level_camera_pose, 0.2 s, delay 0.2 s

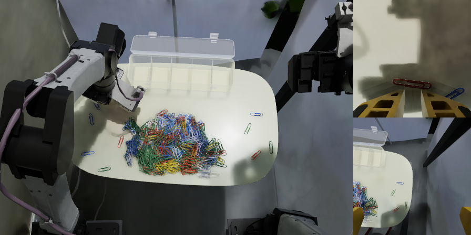R 261 552 270, -1 87 49, 100 -2 5, 94. L -194 869 357, -17 98 9, -41 1 -91, 14. Camera 878, 0 95 31, 100 0 0
R565638317499587549600498505094 L452717339483598509459501409014

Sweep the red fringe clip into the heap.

L461717335485599506462500407014
